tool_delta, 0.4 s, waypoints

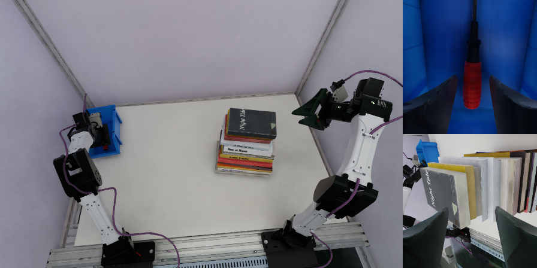R 332 635 482, -58 54 61, 62 78 -11, 56. L -501 950 570, -11 83 54, 98 0 20, 38. Camera 976, -2 84 54, 100 2 0

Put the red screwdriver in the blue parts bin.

R500500500500499499499 L530500405501502499499
